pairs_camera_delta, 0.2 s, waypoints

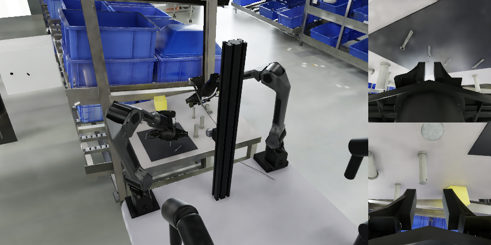R 56 -92 1505, -36 37 86, -85 25 -46, 35. L -63 69 1381, 4 28 96, -100 -2 4, 15. Camera 870, 0 -83 -56

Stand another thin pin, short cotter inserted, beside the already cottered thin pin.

R: position x=+7 y=+11 z=+10 rotation rx=-0.5 ry=+1.7 rz=-2.6 grip=+1 | L: position x=-1 y=+0 z=+0 rotation rx=+0.1 ry=-0.3 rz=-0.4 grip=+1
